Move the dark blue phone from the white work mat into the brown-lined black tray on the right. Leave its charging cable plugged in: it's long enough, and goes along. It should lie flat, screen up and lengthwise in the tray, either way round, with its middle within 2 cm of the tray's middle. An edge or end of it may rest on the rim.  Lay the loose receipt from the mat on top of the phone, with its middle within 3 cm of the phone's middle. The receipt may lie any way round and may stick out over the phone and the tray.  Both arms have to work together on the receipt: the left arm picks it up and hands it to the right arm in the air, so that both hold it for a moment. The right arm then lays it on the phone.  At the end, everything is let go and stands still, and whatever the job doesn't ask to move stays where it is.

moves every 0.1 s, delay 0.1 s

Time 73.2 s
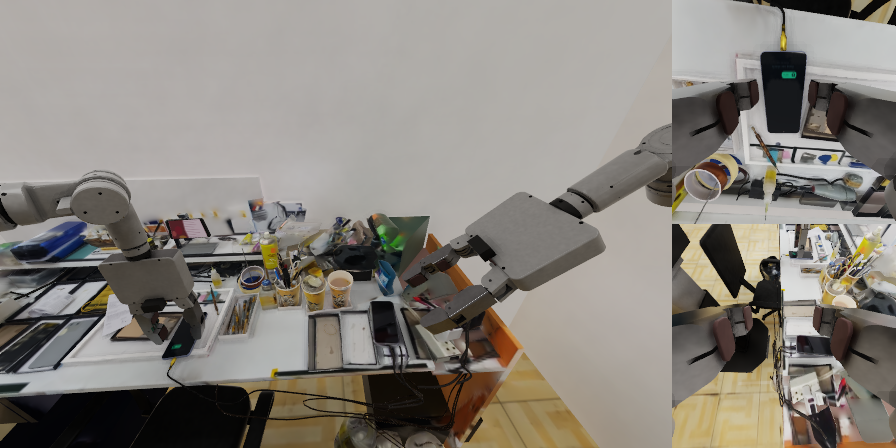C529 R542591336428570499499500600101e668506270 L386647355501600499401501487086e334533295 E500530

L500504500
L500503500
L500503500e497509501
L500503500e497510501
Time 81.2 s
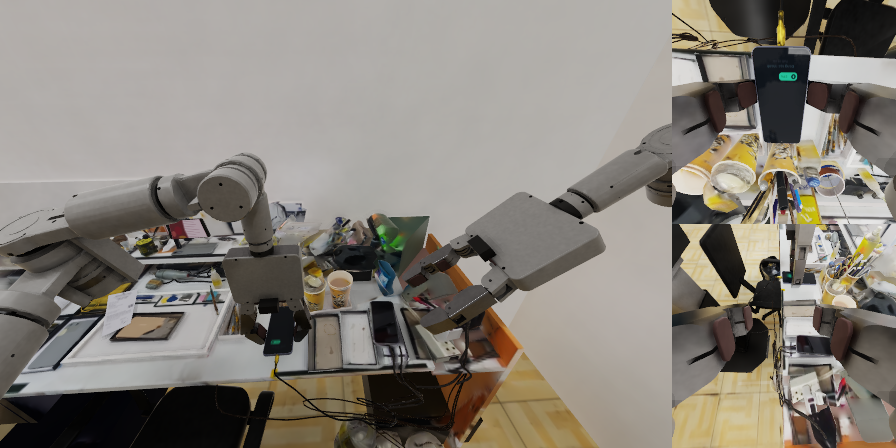C529 R542591336428570499499500600101e668506270 L461638347502600499400502493055e390546326 E500530

L553512505499501500500e553495501
L563515506e563494498
L558514505501502501500e560496494
L538509503e541498494
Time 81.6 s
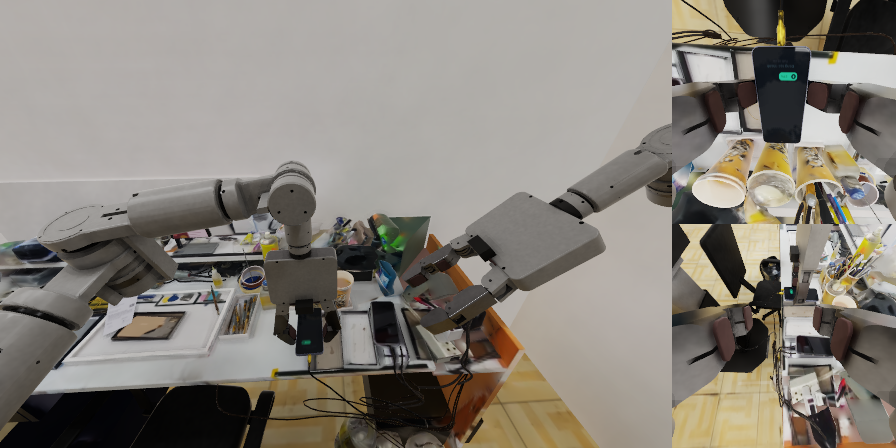C529 R542591335428570499499500600101e668506270 L485644350502600498400502494055e406545326 E500530

L515503501e516499497
L503500500
hold
hold
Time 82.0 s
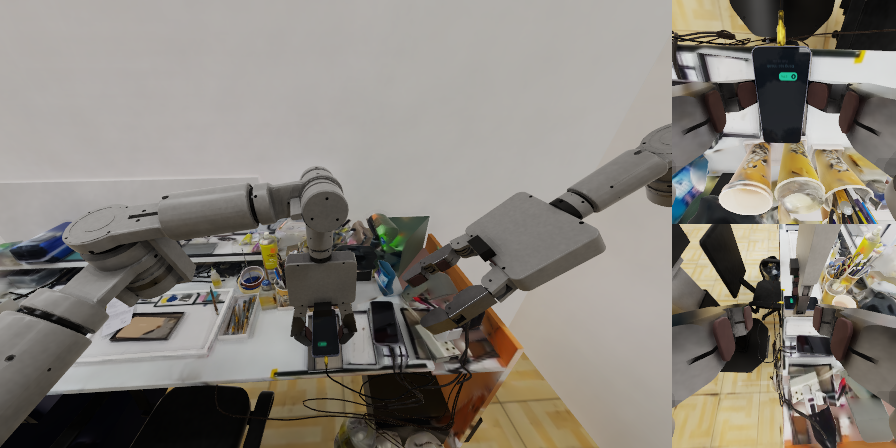C529 R542591336428570499499500600101e668506270 L490645350502600499400502495055e414545324 E500530

hold
hold
L500505500
L500510501500499499500
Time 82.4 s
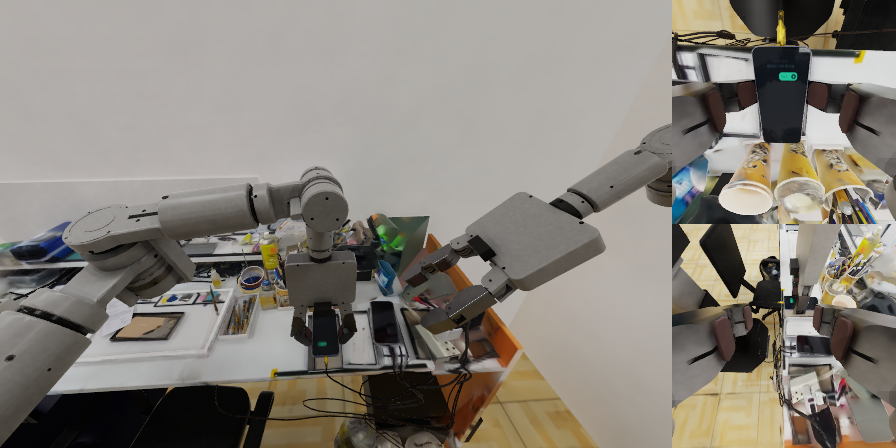C529 R542591336428570499499500600101e668506270 L489645350501600499400501495055e414545324 E500530

L499506501
L499505500
L500505500
L500503500
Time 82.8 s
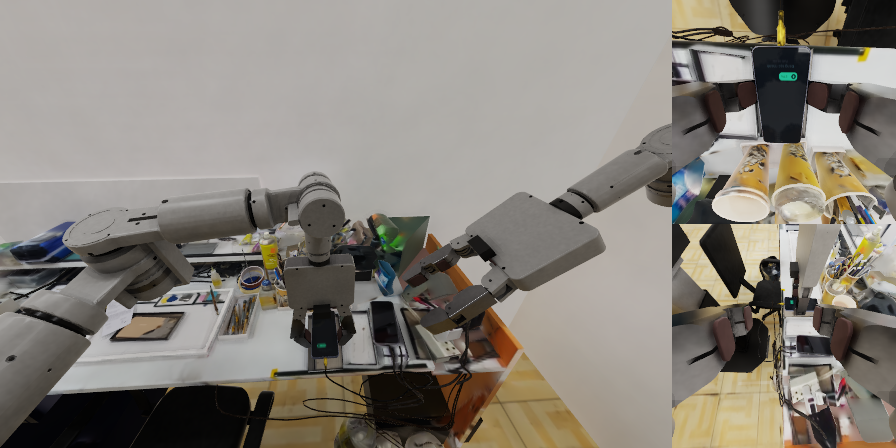C529 R542591336428570499499500600101e668506270 L489648350502600499400502494055e413546325 E500530

hold
L500500500500500500532
L500500500500500500532
L500500500500500500508
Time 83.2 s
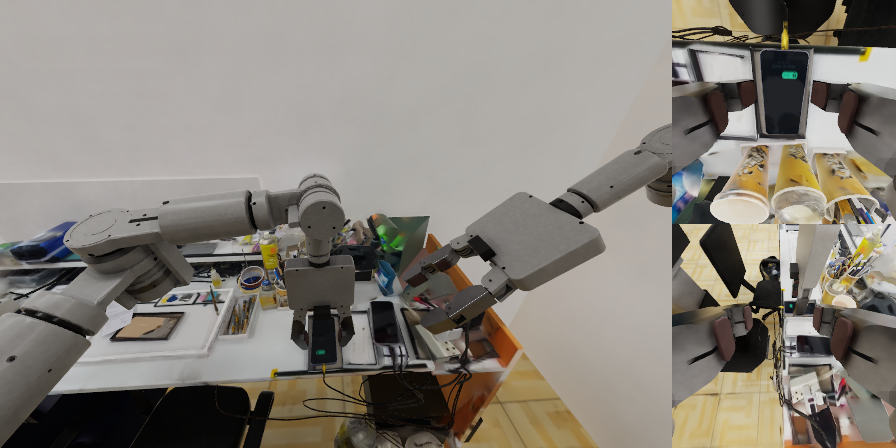C529 R542591336428570499499500600101e668506270 L489648350502600499400502494081e413547325 E500530

hold
hold
hold
L500493500500500500510
L500487500500500500511
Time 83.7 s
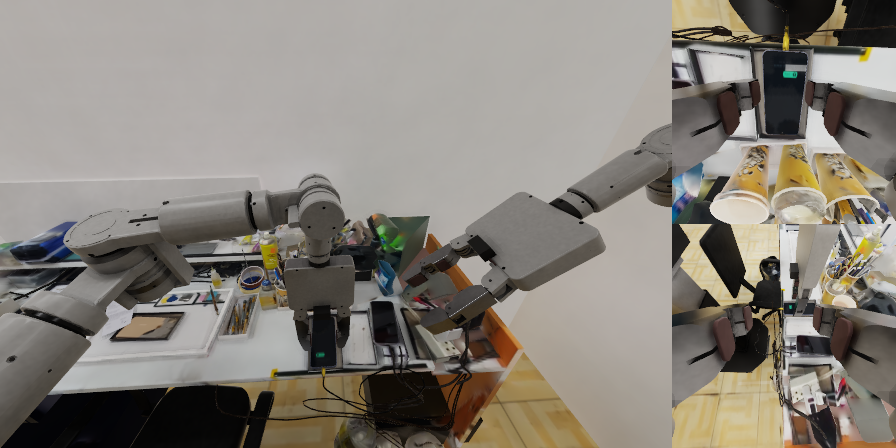C529 R542591336428570499499500600101e668506270 L489648350502600499400502494087e413546325 E500530

L500486500
L500486500
L501486500e503486496
L501485501e503485496
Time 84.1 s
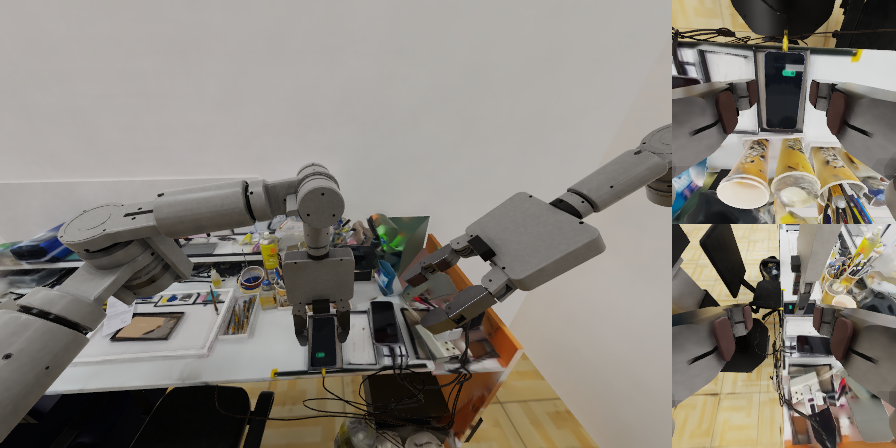C529 R542591336428570499499500600101e668506270 L489641350502600499400502494091e413543324 E500530

L499487502
L500494500
hold
hold
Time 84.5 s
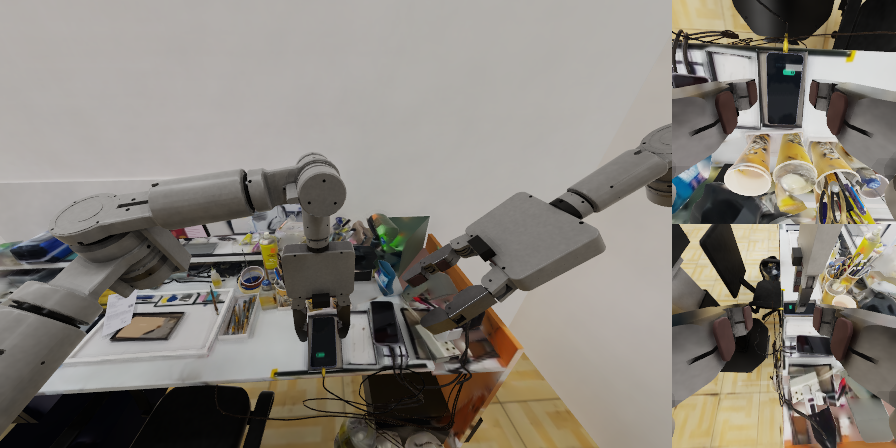C529 R542591336428570499499500600101e668506270 L489639351502600499400502494091e413540323 E500530

hold
L495498502500499500500e497499500
L480494508500495500500e485497502
L461489515500490501500e468495503
L443485519500485501500e454494502
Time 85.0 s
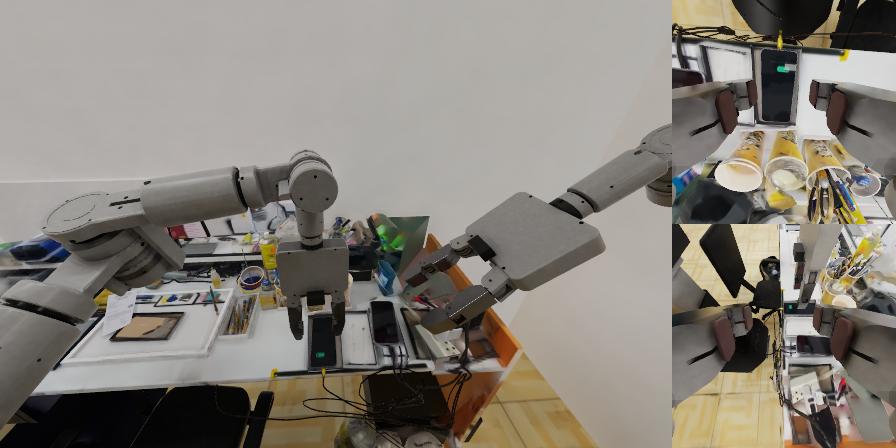C529 R542591336428570499499500600101e668506270 L480636354501600499401501486091e405539324 E500530

L428483520500482500500e438494500
L418483517501480500500e428495495
L408483511501477500500e422497488
L405485504500476499500e420499480
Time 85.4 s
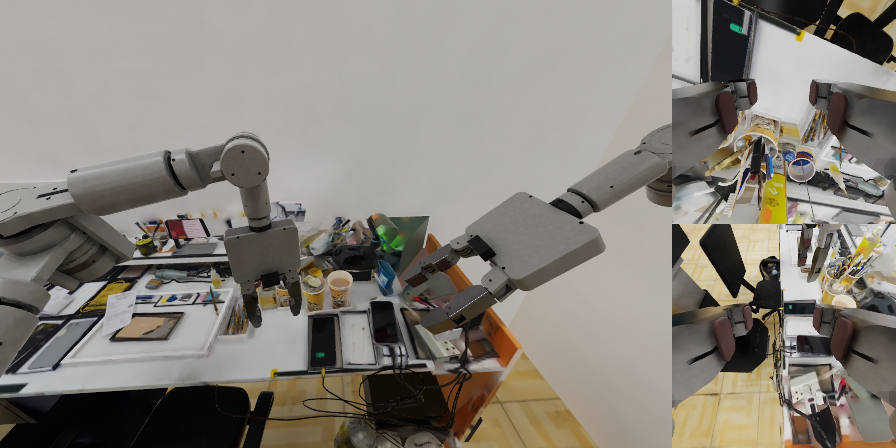C529 R542591336428570499499500600101e668506270 L446629360501600500410501457091e379537321 E500530

L406487497500476499500e422502473
L412491489500477500500e429505469
L419494483500478500500e436508465
L430497481500481499500e445510465
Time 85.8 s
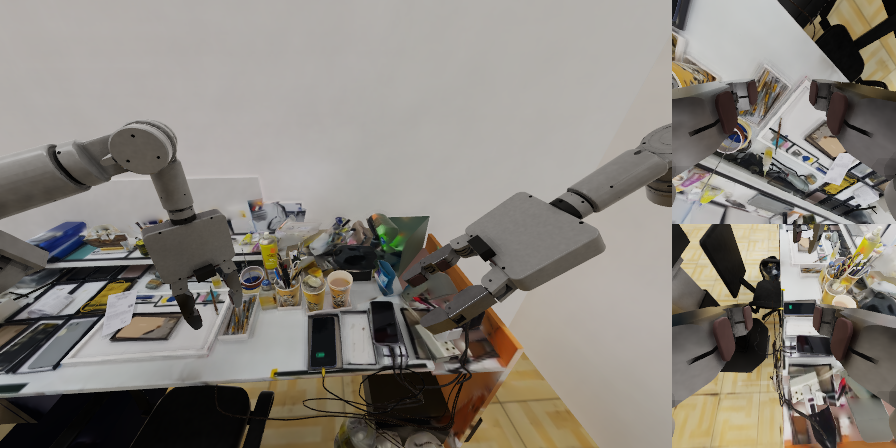C529 R542591336428570499499500600101e668506270 L408625355501600500430501429091e350539310 E500530

L444499480500484499500e455510467
L461500484500488500500e469508475
L477501490500494500500e482505485
L492500496e493502493
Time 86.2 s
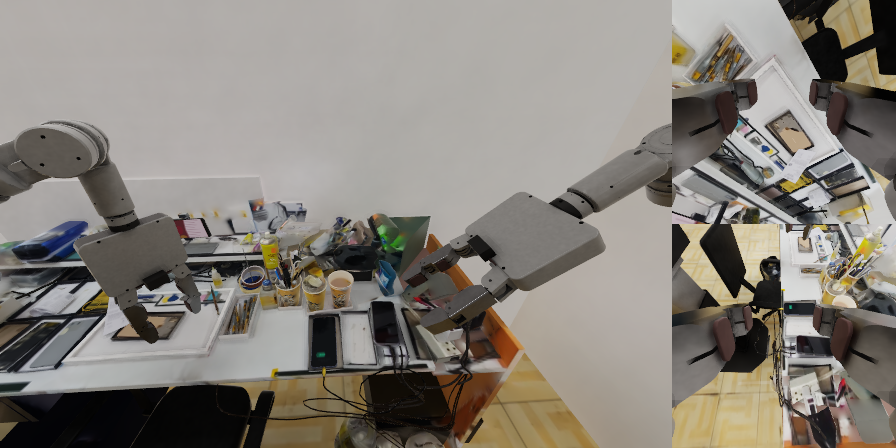C529 R542591336428570499499500600101e668506270 L391625349502600500443501418091e335542300 E500530

hold
hold
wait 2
L494501504500495499500e497502498
L477504516500481498500e492506493
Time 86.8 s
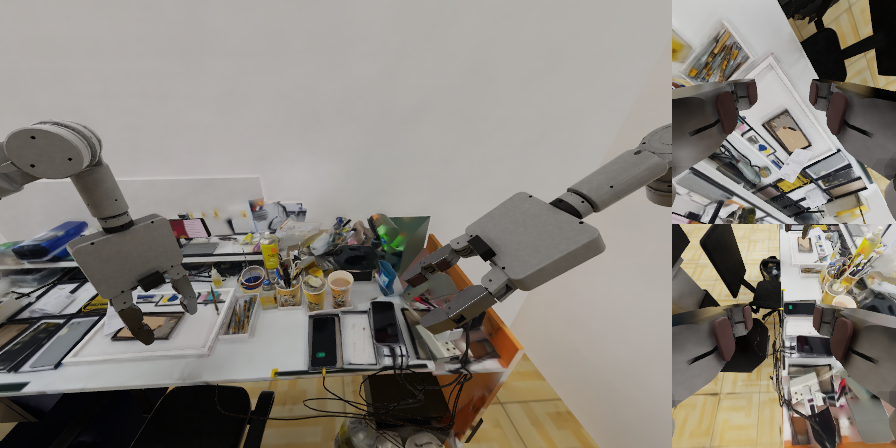C529 R542591336428570499499500600101e668506270 L390625349502600500445501416091e333543298 E500530

L454509527500465498500e486510487
L432515530500454498500e481514482
L413521525500448499500e478517478
L402525514499447500500e479517477
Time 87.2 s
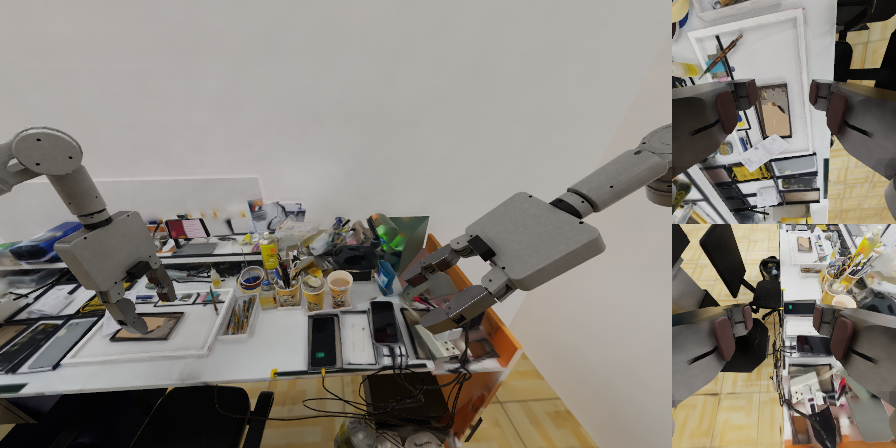C529 R542591336428570499499500600101e668506270 L362631361503600503508503400091e327548291 E500530

L403526502498451501500e482515478
L418522493498461501500e486511482
L449514492499477501500e492507488
L481505496499491501500e497502496
